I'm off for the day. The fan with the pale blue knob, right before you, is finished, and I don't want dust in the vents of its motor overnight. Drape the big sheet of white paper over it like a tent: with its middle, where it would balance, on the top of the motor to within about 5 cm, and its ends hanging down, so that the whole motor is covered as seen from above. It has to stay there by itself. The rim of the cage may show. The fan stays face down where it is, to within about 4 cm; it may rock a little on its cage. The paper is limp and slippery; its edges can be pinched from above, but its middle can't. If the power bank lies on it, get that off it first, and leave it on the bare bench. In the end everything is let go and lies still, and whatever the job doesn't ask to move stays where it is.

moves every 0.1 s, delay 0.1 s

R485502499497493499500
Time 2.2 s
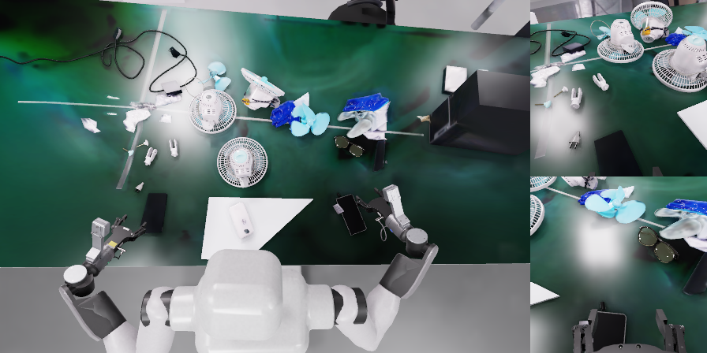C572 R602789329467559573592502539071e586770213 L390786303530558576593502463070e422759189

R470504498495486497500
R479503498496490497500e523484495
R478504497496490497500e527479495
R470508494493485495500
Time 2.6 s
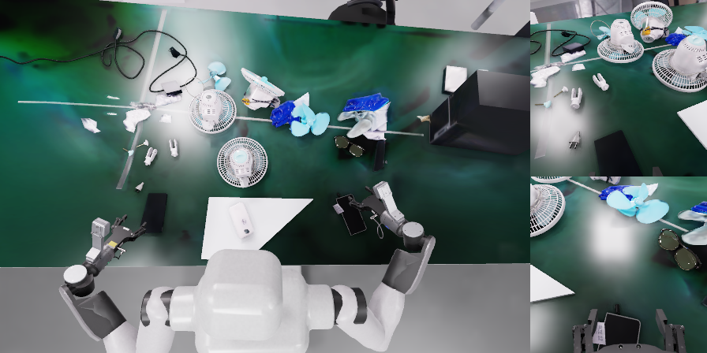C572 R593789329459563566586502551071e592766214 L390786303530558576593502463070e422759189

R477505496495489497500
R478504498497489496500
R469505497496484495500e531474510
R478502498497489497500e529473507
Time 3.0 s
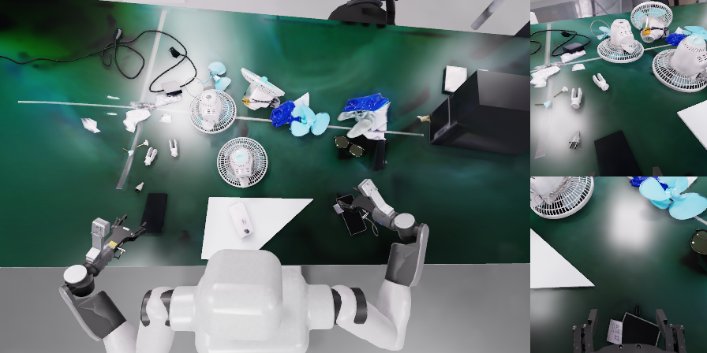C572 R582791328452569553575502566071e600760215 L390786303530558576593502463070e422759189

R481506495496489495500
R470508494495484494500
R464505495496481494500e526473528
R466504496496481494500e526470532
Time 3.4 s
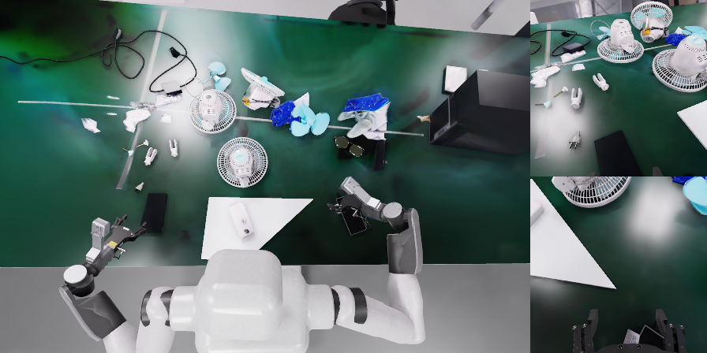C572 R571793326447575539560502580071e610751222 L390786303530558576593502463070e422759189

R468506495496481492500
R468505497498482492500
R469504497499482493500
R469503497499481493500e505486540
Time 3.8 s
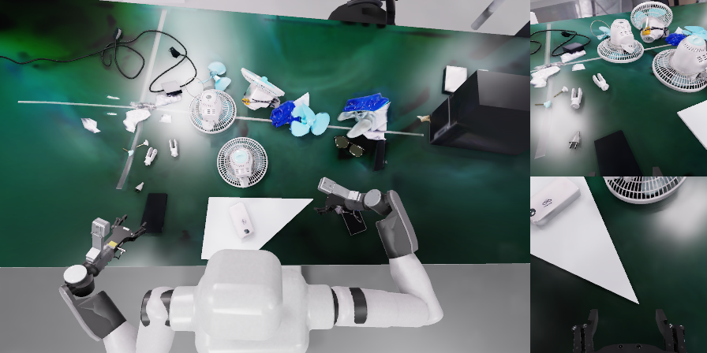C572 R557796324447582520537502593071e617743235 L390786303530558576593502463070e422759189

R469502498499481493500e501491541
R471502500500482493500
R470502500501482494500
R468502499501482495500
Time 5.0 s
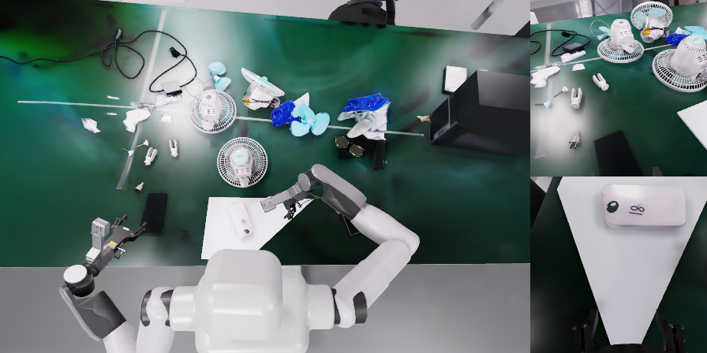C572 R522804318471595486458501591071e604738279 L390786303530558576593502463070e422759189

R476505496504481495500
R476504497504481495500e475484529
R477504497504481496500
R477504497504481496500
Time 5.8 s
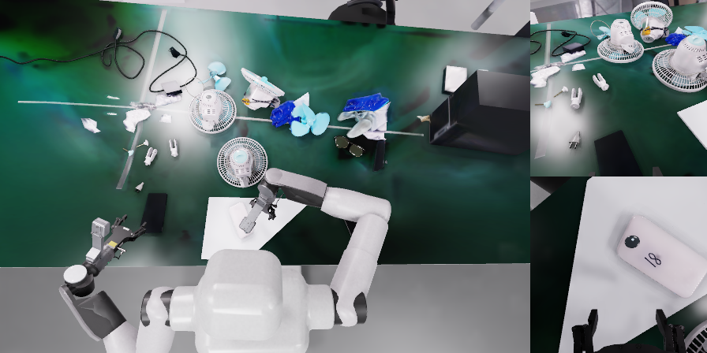C572 R503808314491599486417500556071e584731299 L390786303530558576593502463070e422759189

R481505496504481498500e473480516
R483504498505481498500
R484504497504481498500
R483504496504481499500
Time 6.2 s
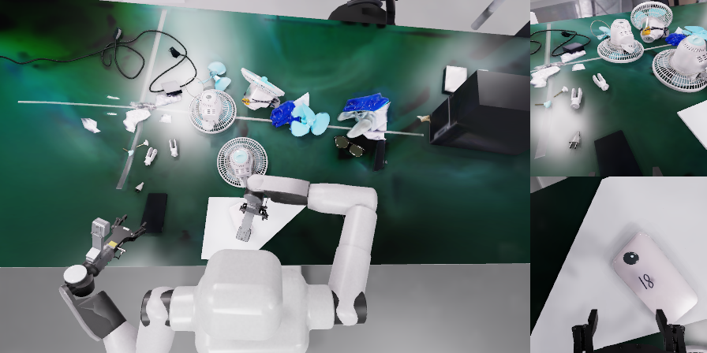C572 R495810312497599490405500531071e574725304 L390786303530558576593502463070e422759189

R485505497504481499500e476481509
R486504496504482500500e476477509
R494501502504489499500
R494501500502489499500
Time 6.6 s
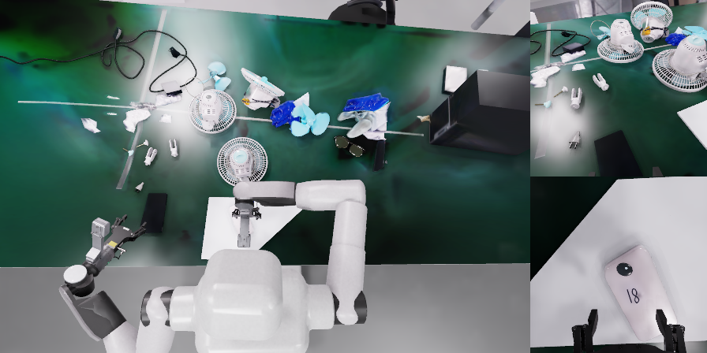C572 R490812310499600494400500506071e565720308 L390786303530558576593502463070e422759189

R492503499502487500500e483483504
R492502499502489500500e483479504
R496500502503489499500
R495501500502489500500
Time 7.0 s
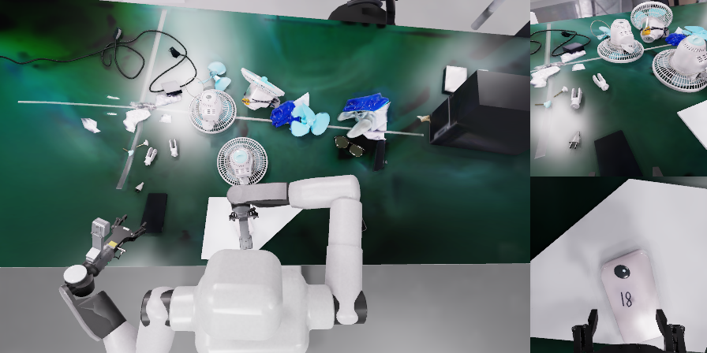C572 R487813309500600497401500489071e560715309 L390786303530558576593502463070e422759189

R495502499502490500500
R496501500501492500500e490488501
R496501500501488500500e489486501
R497501502502483500500
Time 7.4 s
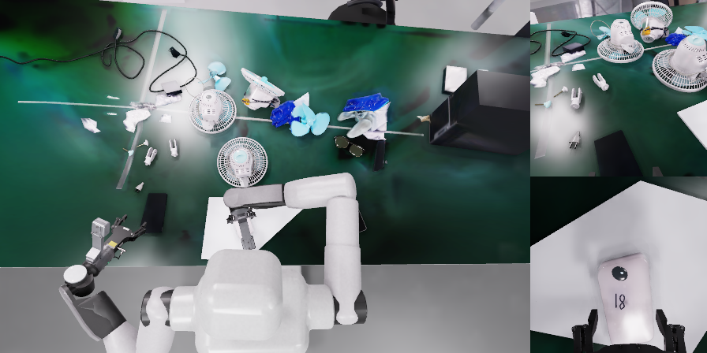C572 R485814309500600498403499474071e557713309 L390786303530558576593502463070e422759189

R497501501501489500500
hold
hold
hold
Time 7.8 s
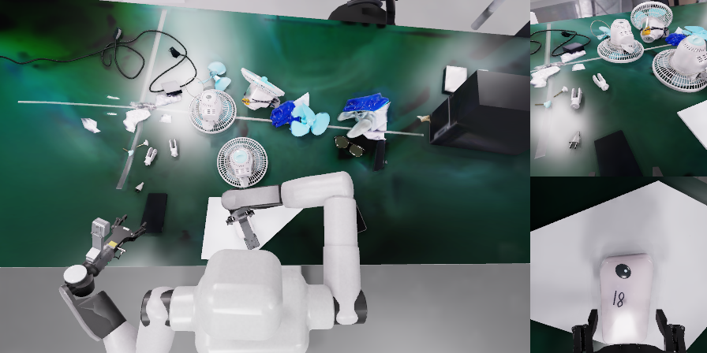C572 R484814309500600499407500463071e554711309 L390786303530558576593502463070e422759189

hold
R500502501
R500504501
R500506499
R500505498
R500505498
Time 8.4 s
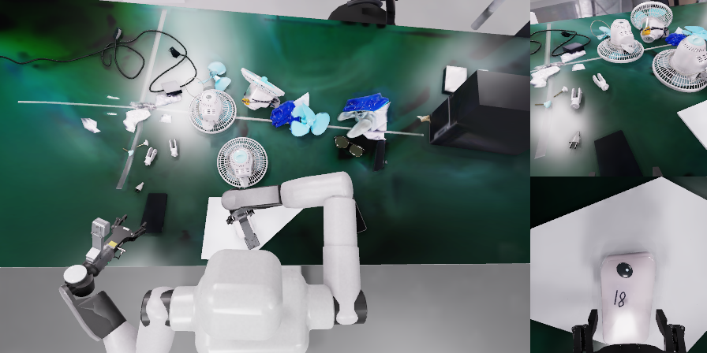C572 R484815309500600500407500462071e554711309 L390786303530558576593502463070e422759189

R500506499
R500507498
R500505499
R500505499
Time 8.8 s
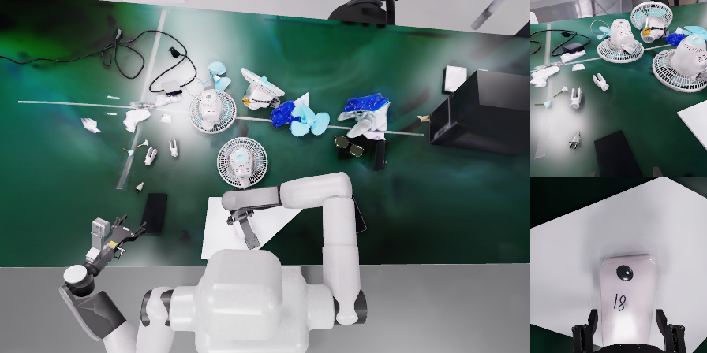C572 R484817309500600500407500462071e554712309 L390786303530558576593502463070e422759189

R500506499
R500506498
R500506498
R500506498
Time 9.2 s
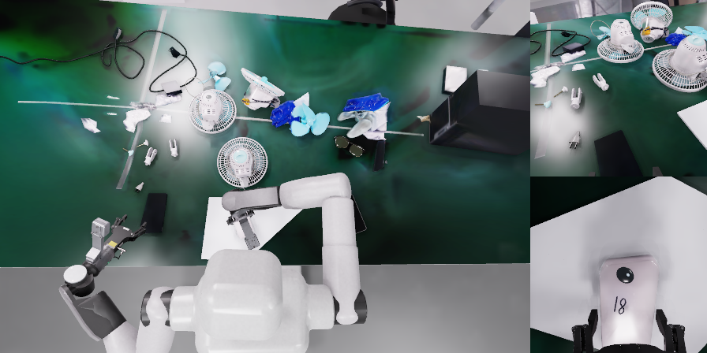C572 R484819309500600500407500462071e553713309 L390786303530558576593502463070e422759189

R500506498
R500506499
R500507499
R500506498
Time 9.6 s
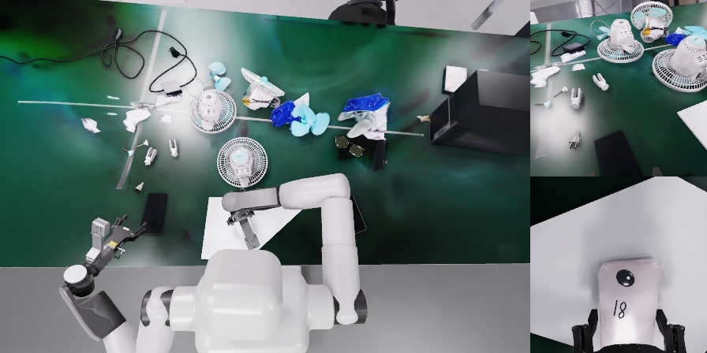C572 R484820309500600500407500462071e553714309 L390786303530558576593502463070e422759189

R500504498e503508499
R500502499e503507499
R500501498
hold
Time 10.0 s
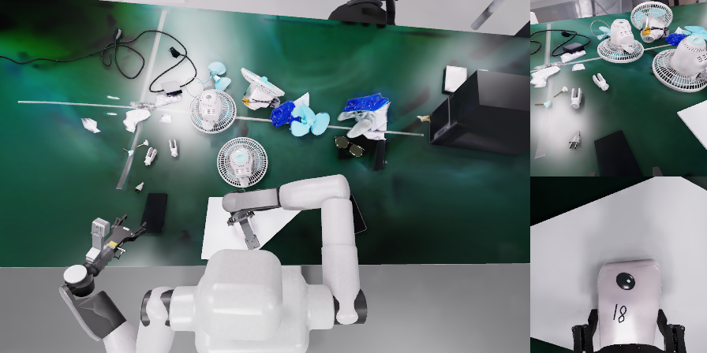C572 R484822309500600500407500462071e553716309 L390786303530558576593502463070e422759189

hold
R500501499500500500484
R500500499500500500484
R500500500500500500488
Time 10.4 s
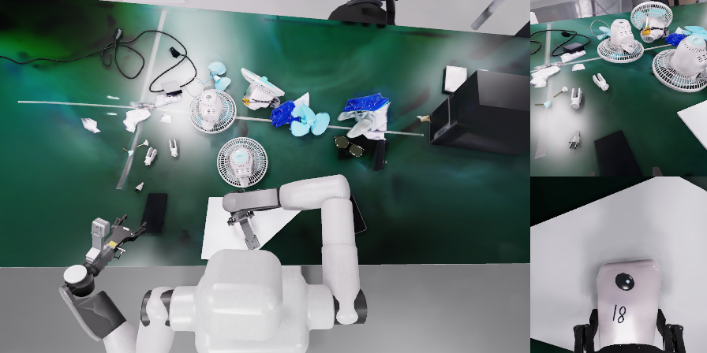C572 R484822309500600499407500462068e553717309 L390786303530558576593502463070e422759189

R500500500500500500488
R500500500500500500488
R500490500
R500480500
R513469499
R528463498
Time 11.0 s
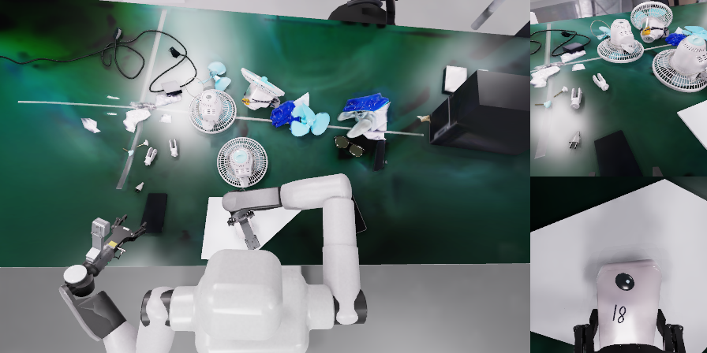C572 R485817308500600499407500462068e555714309 L390786303530558576593502463070e422759189

R521476501
R505490503
R499498501
hold
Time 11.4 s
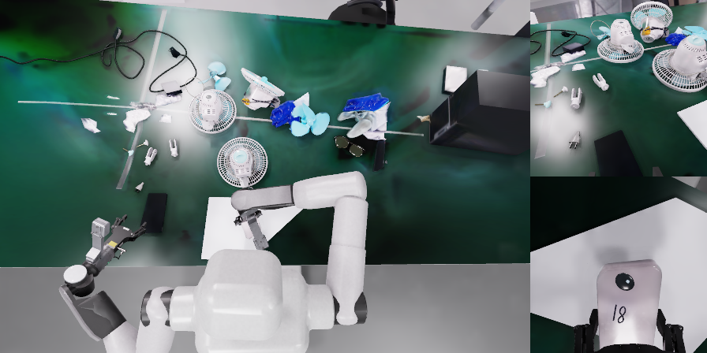C572 R491810308500600499407500462068e564708309 L390786303530558576593502463070e422759189

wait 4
R504501501500502500490e504499499
R519504505500508500490e516497498
R539508509500517499490e532495494
R557511510500524499490e545493490
R567512506500529499490e554492483
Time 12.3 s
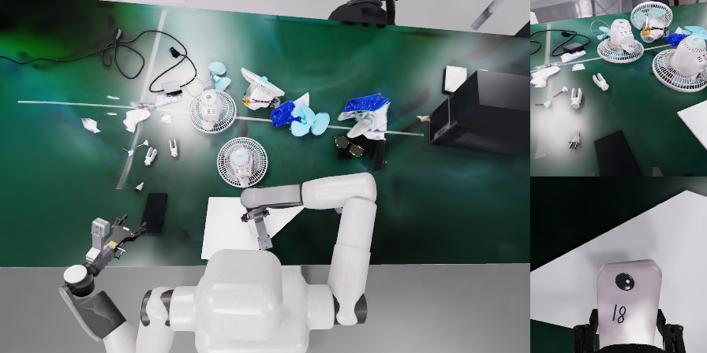C572 R498811310500600500403500475068e569707308 L390786303530558576593502463070e422759189

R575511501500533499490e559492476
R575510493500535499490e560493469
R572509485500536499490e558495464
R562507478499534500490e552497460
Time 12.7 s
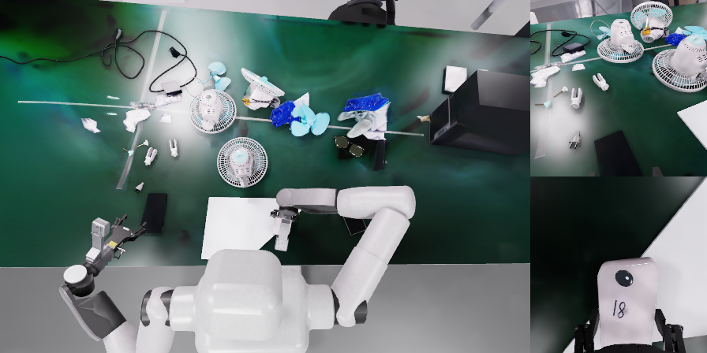C572 R530816309500600501404500528063e594704296 L390786303530558576593502463070e422759189

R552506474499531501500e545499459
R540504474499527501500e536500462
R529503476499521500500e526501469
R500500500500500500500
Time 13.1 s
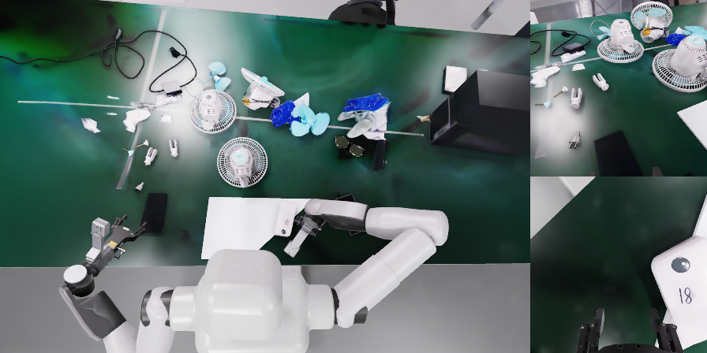C572 R549818300500600501424500565056e610704282 L390786303530558576593502463070e422759189

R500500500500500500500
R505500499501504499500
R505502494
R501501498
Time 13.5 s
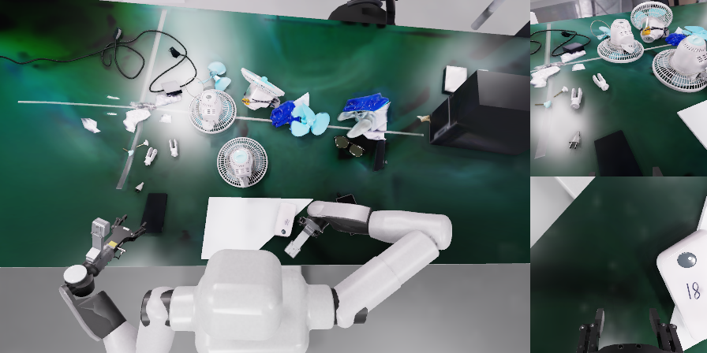C572 R550818300500600501426499567056e611704280 L390786303530558576593502463070e422759189

R501501498
R492492502499494500515
R484484507499489500515
R476487514501485501509e490505513
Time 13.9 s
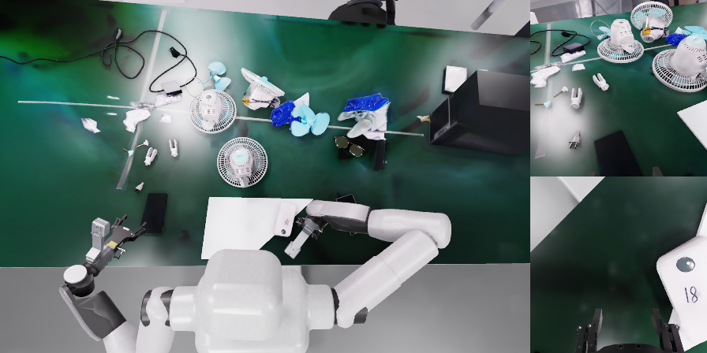C572 R548816300500600500422500563064e610703281 L390786303530558576593502463070e422759189

R474495515501483500500e486511516
R475502510499484500500
R478503509499486500500
R484503508500489500500
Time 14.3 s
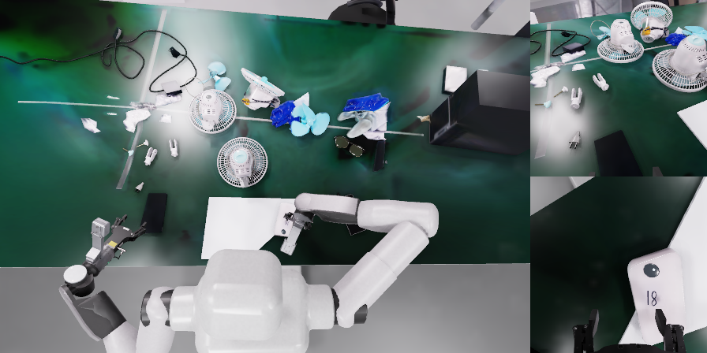C572 R538813305500600500410500544069e604704288 L390786303530558576593502463070e422759189

R491502504500494500500
R493502503500495500500
R492502503499494500500
R492502504500495500500
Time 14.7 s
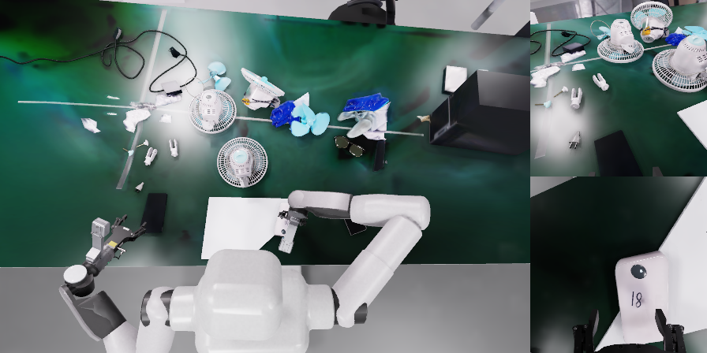C572 R533814308499600500406499534069e600704292 L390786303530558576593502463070e422759189

R493501503500496500500
R494501502499496500500
R495502502500497500500
R496502501500497499500
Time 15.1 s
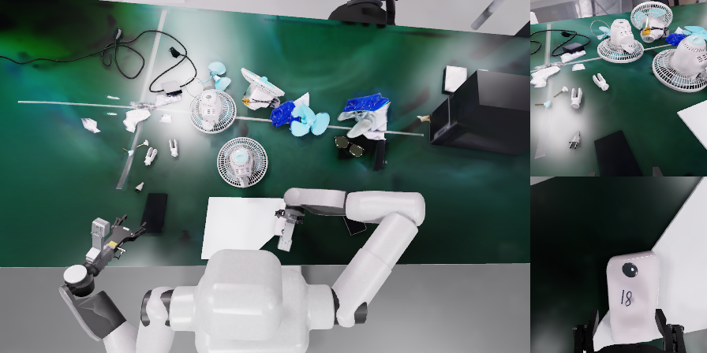C572 R531814309499600500404499529069e597704294 L390786303530558576593502463070e422759189

R496502501500496499500
R496501502500497500500
R498501501
hold
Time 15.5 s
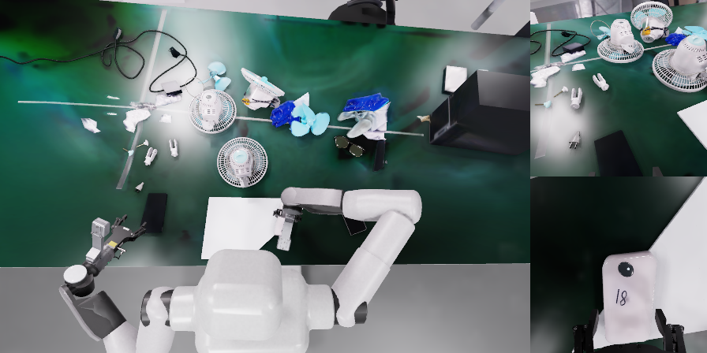C572 R529814310500600500403500525069e595704296 L390786303530558576593502463070e422759189

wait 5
R499502500
R498504501
R499503500
R500504500
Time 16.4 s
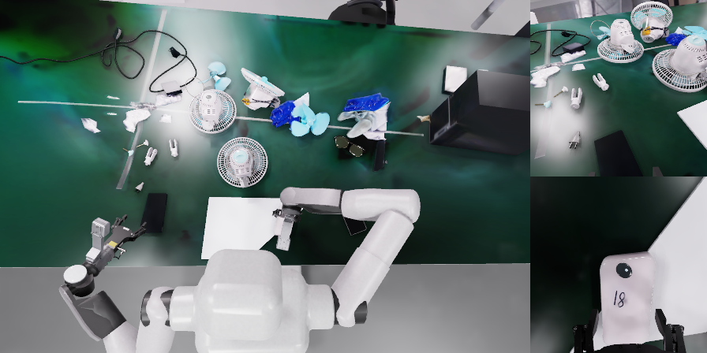C572 R528815310500600500403500524069e595705296 L390786303530558576593502463070e422759189

R500505500
R501506500
R501504499
R501504499
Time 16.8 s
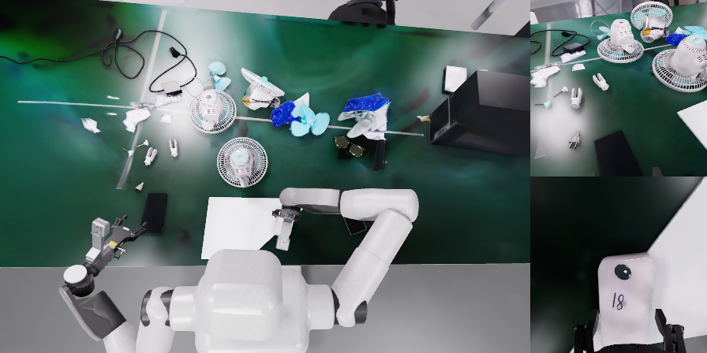C572 R528817310499600500403499524069e594706297 L390786303530558576593502463070e422759189

R501505500
R502506500
R501506499
R501506499
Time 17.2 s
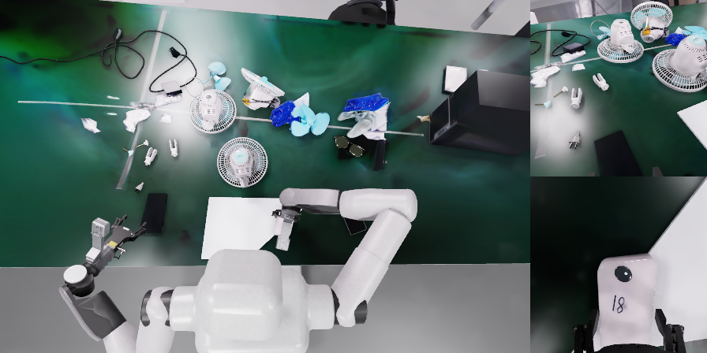C572 R528818310499600500403499524069e594707297 L390786303530558576593502463070e422759189

R501506499e502508499
R501506499e502509499
R501505499
R501505500
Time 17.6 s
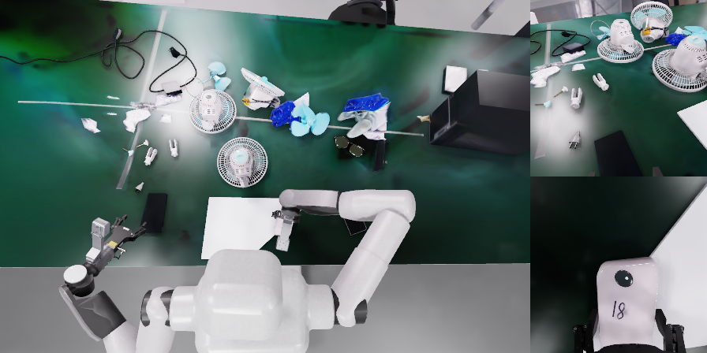C572 R528821310500600500403500524069e594709297 L390786303530558576593502463070e422759189

R501505500
R501505499
R501504499
R501502500
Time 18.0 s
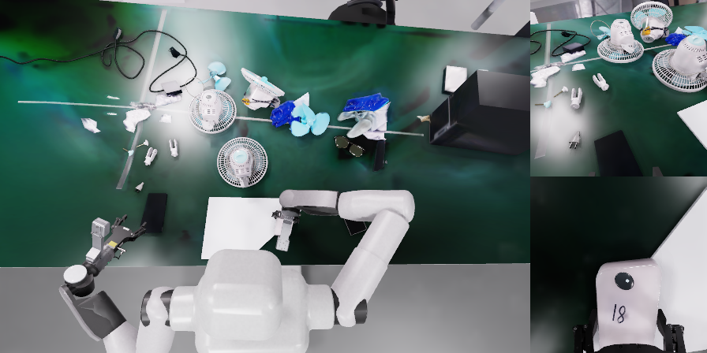C572 R528822310499600500403499524069e594710297 L390786303530558576593502463070e422759189

hold
hold
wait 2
R500501500500500500486
R500500500500500500485
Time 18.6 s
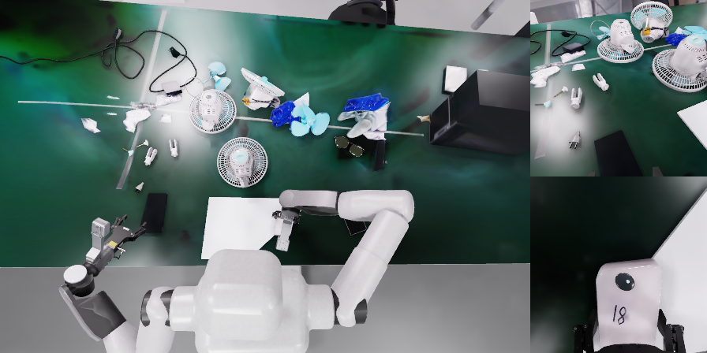C572 R528823310500600500403500525069e593711297 L390786303530558576593502463070e422759189

R500500500500500500488
R500500500500500500488
R500500500500500500488
R505489497500502500490
R510479494500504500490
R516482493500510500490
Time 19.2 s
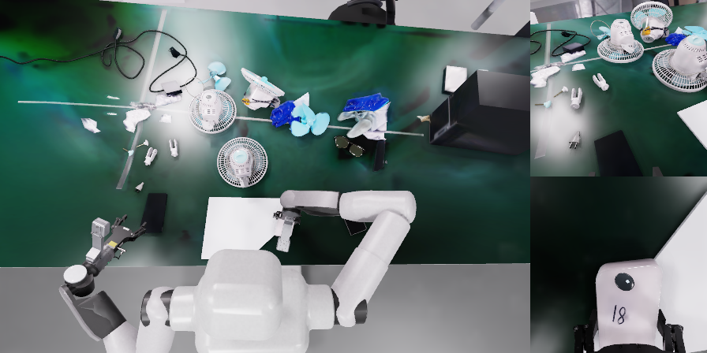C572 R530821309500600499404500526068e595710296 L390786303530558576593502463070e422759189

R519491492500515500490
R523497488500517500490
R524498486500518501490
R523499486500517501490
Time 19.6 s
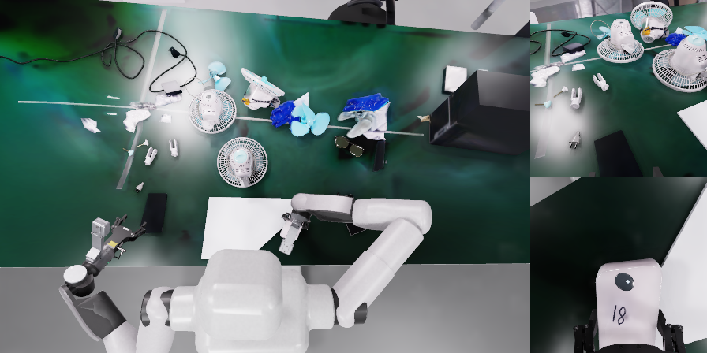C572 R538818305500600500411500546068e604708289 L390786303530558576593502463070e422759189

R520500489500515500490
R514500492500510500490e516507481
R510502493500506501490e513508484
R508504493499505501490
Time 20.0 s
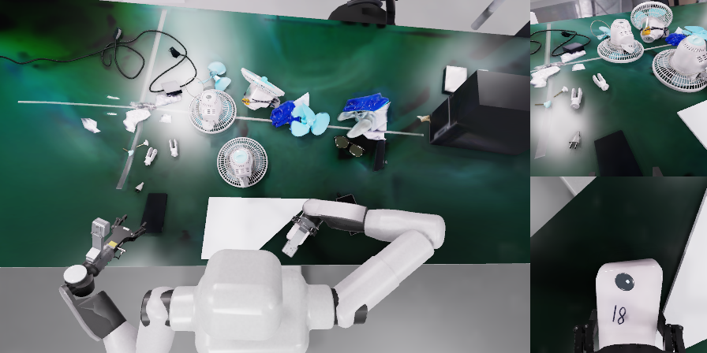C572 R546818301500600500421500561068e611710281 L390786303530558576593502463070e422759189

R508504494499504500490
R507503496500503500490
R505502496
R504502497500502500490
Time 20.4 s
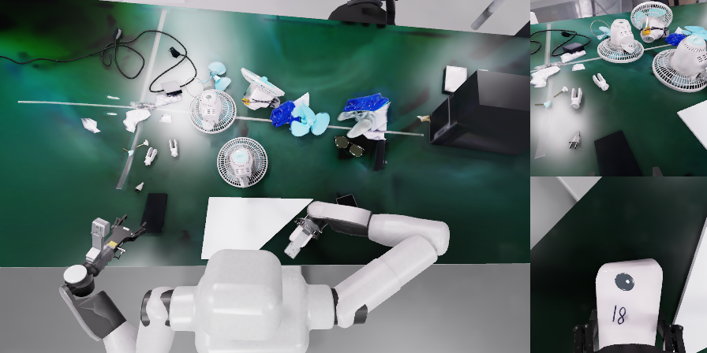C572 R549820299500600499424500565068e614711277 L390786303530558576593502463070e422759189

R504502497
R504502497500502501490e506505491
R503501497e506506491
R502501497500502500490
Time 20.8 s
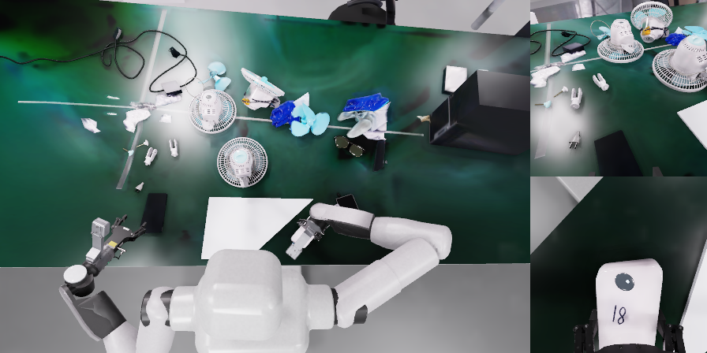C572 R551821298500600500426500567068e615712275 L390786303530558576593502463070e422759189

hold
hold
hold
hold
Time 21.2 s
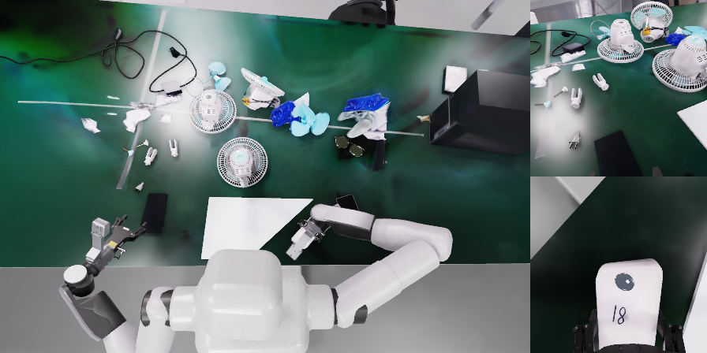C572 R551821297500600500427500568068e616713274 L390786303530558576593502463070e422759189

hold
R500501500
R500504500
R500505500
R500506500
R500506500
R501506500
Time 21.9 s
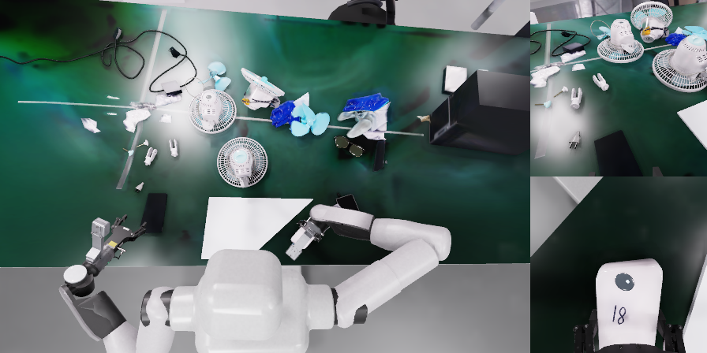C572 R551822297500600500427500568068e615713274 L390786303530558576593502463070e422759189

R501506500
R500506499
R500506499
R500500500
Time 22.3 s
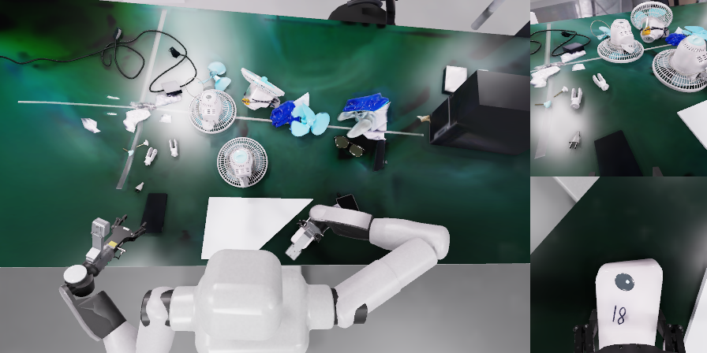C572 R551824297500600500427500568068e615714275 L390786303530558576593502463070e422759189

R500500500
hold
hold
R500500500500500500514
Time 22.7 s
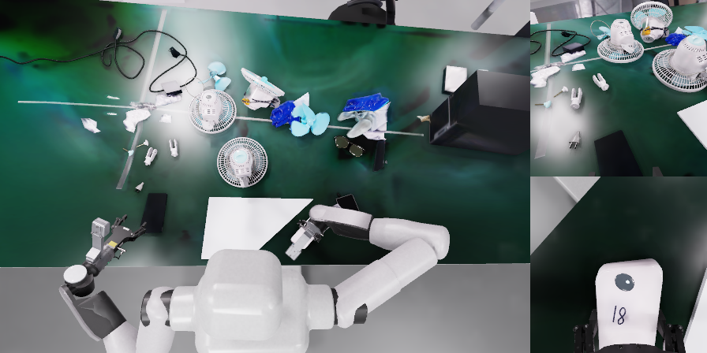C572 R551824297500600500427500568068e615714275 L390786303530558576593502463070e422759189

hold
hold
hold
hold
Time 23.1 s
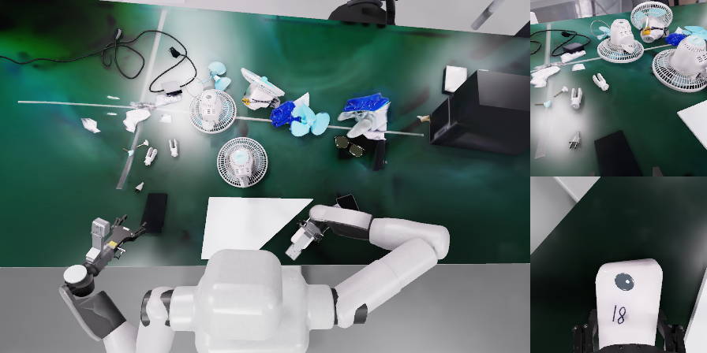C572 R551824297500600500427500568069e615713275 L390786303530558576593502463070e422759189

hold
R500485500
R500470500
R493467506
R488470509
R485474511501500500462
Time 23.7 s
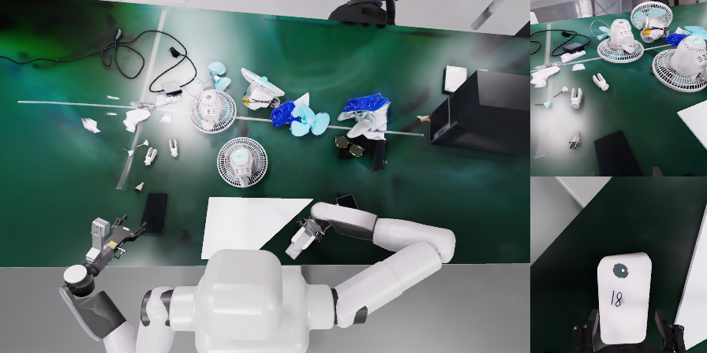C572 R550814297500600499427501568069e616710273 L390786303530558576593502463070e422759189

R483476511501500500462
R489486508501499500475
R496495504501499501493
hold
